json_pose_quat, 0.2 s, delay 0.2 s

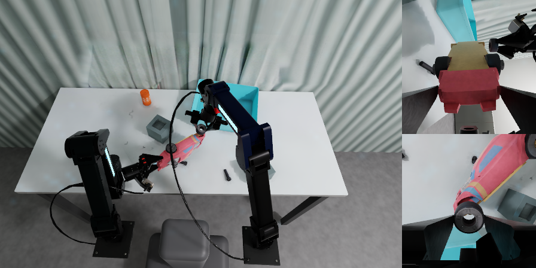R 409 -34 196, 5 23 -97, 10 97 23, 44. L 276 136 131, 50 -85 -17, -7 -23 97, 91. Camera -142 -32 1003, 54 0 -84, 4 -100 2
{"right": {"position": [0.409, -0.034, 0.196], "rotation": [0.019, 0.051, 0.992, 0.116], "gripper": 0.044}, "left": {"position": [0.276, 0.136, 0.131], "rotation": [0.606, 0.752, 0.131, 0.225], "gripper": 0.091}}

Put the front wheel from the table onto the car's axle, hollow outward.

{"right": {"position": [0.410, -0.032, 0.194], "rotation": [0.019, 0.051, 0.991, 0.119], "gripper": 0.000}, "left": {"gripper": 0.053}}
